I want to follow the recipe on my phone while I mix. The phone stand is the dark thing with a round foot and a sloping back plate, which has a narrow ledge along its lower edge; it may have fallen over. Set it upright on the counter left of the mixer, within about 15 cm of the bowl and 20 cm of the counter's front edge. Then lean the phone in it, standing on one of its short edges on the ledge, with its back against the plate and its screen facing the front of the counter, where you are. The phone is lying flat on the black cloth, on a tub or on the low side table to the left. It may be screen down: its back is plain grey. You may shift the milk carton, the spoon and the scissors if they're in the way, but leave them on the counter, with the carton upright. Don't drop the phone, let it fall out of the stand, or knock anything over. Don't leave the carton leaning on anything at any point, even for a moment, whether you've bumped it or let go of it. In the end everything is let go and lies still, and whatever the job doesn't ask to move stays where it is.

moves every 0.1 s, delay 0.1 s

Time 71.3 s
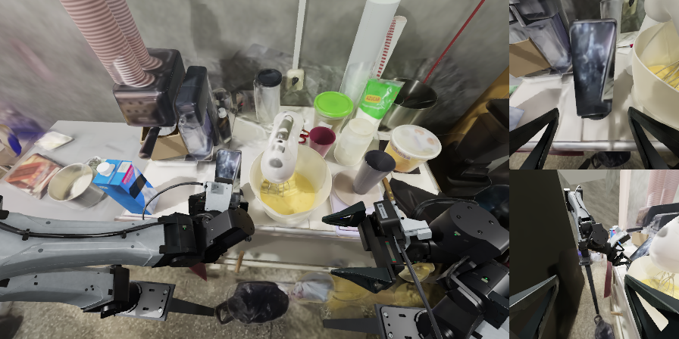C555 R529600277400504505506513599095 L472629318502547588599512491098

hold
hold
hold
hold
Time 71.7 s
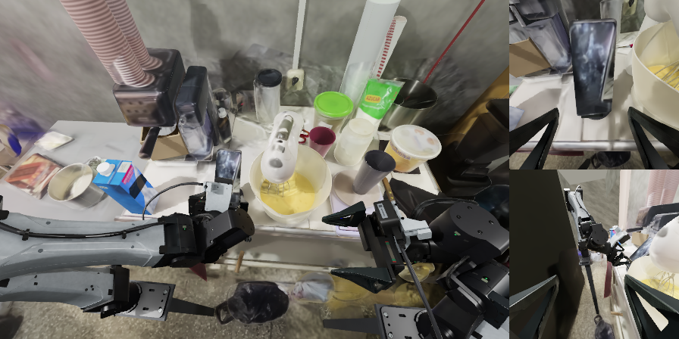C555 R529600277400504505506513599095 L472629318502547588599512491098

hold
hold
hold
hold
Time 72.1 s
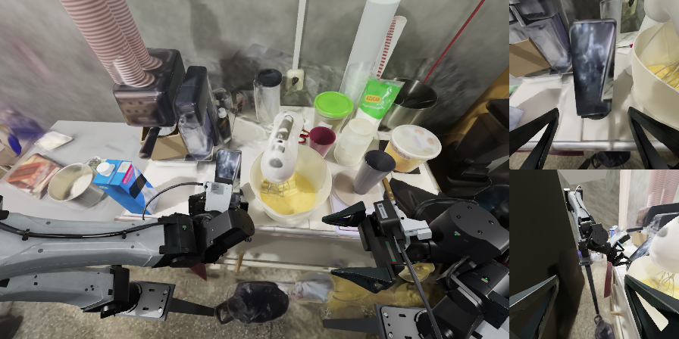C555 R529600277400504505506513599095 L472629318502547588599512491098

hold
hold
hold
hold
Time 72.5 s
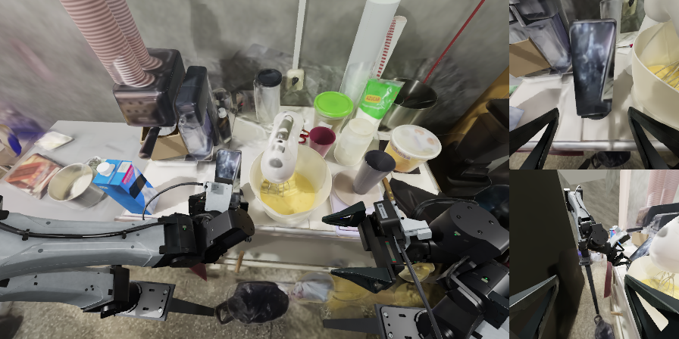C555 R529600277400504505506513599095 L472629318502547588599512491098

done
